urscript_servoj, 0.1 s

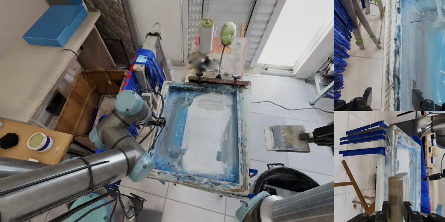R joints 42 -73 110 -73 -59 -69, 410 -336 126, -7 87 -50, -4 49 87, 26. L joints 57 -100 147 -149 -81 145, 387 239 68, 26 1 -97, 7 -100 1, 63. Camera 75 0 752, 48 24 -84, 25 -96 -13
servoj([0.7253, -1.2666, 1.9165, -1.2739, -1.0274, -1.2113]) # right
rq_move(179) # right
servoj([1.0021, -1.7440, 2.5632, -2.6036, -1.4164, 2.5222]) # left
rq_move(71) # left

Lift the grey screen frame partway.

rq_move(255) # right
servoj([1.0011, -1.7394, 2.5621, -2.6058, -1.4152, 2.5210]) # left
rq_move(75) # left
